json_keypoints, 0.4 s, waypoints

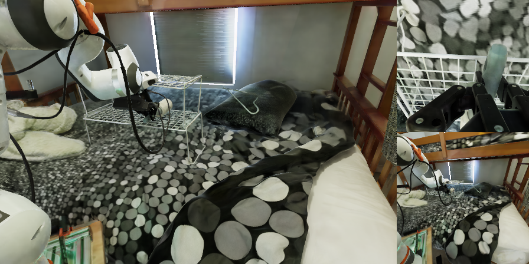R 381 578 429, 25 29 -92, -77 64 0, 21. Camera 235 -350 846, 33 81 -48, 92 -40 -5
{"arm": {"points": [350.9, 543.6, 540.2, 396.3, 565.4, 429.4, 365.2, 591.5, 429.2]}}

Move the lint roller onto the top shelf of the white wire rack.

{"arm": {"points": [348.3, 538.5, 549.8, 384.7, 566.7, 438.5, 369.4, 579.5, 438.6]}}
